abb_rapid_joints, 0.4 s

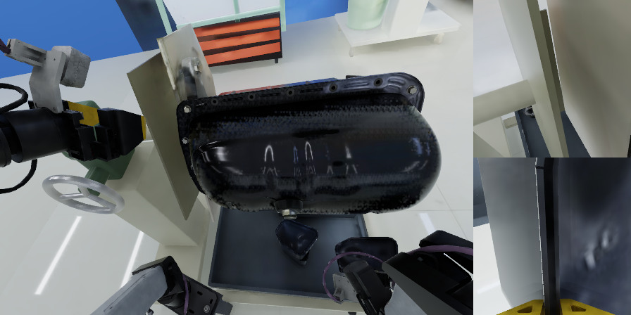R joints 49 136 32 37 26 -65, 246 -138 265, 55 -3 -83, 79 32 51, 7. L joints 40 57 102 -85 32 24, 188 352 842, 84 1 -54, 1 -100 -1, 94. Camera 45 29 1031, 50 40 -76, 41 -89 -20
T_ROB_R: MoveAbsJ [48.9,136.4,31.8,36.9,25.9,-64.7], vmax, fine, tool0;
T_ROB_R: g_MoveTo 6.5;
T_ROB_L: MoveAbsJ [39.7,57.2,102.2,-84.8,31.8,24.1], vmax, fine, tool0;
T_ROB_L: g_MoveTo 94.4;

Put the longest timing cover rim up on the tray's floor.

T_ROB_R: MoveAbsJ [43.0,148.6,38.7,47.3,12.8,-75.5], vmax, fine, tool0;
T_ROB_R: g_MoveTo 0.0;
